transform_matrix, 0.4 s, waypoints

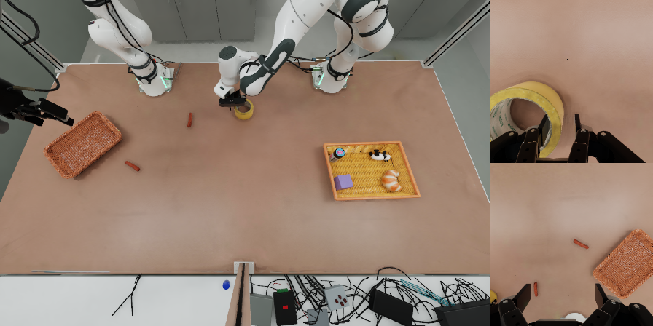R 532 -519 467, -8 3 -100, -3 -100 -2, 89. L 183 -43 47, 0 0 -100, 2 -100 0, 38. Camera 822 25 938, -33 -1 -94, 0 100 -1
right matrix: 0.997 -0.032 -0.075 0.532 -0.031 -0.999 0.026 -0.519 -0.076 -0.024 -0.997 0.467; gripper: 0.089
left matrix: 1.000 0.020 -0.002 0.183 0.020 -1.000 -0.001 -0.043 -0.002 0.001 -1.000 0.047; gripper: 0.038

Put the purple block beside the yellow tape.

left matrix: 0.996 -0.094 -0.002 0.218 -0.094 -0.996 0.007 0.009 -0.003 -0.007 -1.000 0.089; gripper: 0.082
